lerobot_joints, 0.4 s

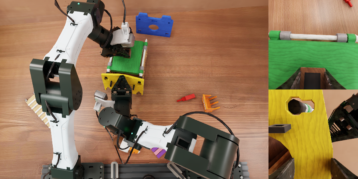R joints 66 115 49 42 63 -68, 313 75 123, 99 1 -17, 17 -5 99, 45. L joints -10 134 119 -76 44 90, 428 57 131, -11 -66 -74, -99 17 0, 26. Camera 50 10 786, 33 3 -94, -1 -100 -4
{"right_j1.pos": 65.8, "right_j2.pos": 114.6, "right_j3.pos": 49.2, "right_j4.pos": 42.1, "right_j5.pos": 63.2, "right_j6.pos": -67.9, "right_grip.pos": 49, "left_j1.pos": -10.1, "left_j2.pos": 134.5, "left_j3.pos": 119.3, "left_j4.pos": -75.8, "left_j5.pos": 43.5, "left_j6.pos": 90.5, "left_grip.pos": 28}

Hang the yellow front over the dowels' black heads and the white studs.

{"right_j1.pos": 65.5, "right_j2.pos": 115.9, "right_j3.pos": 48.6, "right_j4.pos": 45.5, "right_j5.pos": 63.2, "right_j6.pos": -70.1, "right_grip.pos": 0, "left_j1.pos": -10.1, "left_j2.pos": 134.5, "left_j3.pos": 119.3, "left_j4.pos": -75.8, "left_j5.pos": 43.5, "left_j6.pos": 90.5, "left_grip.pos": 0}
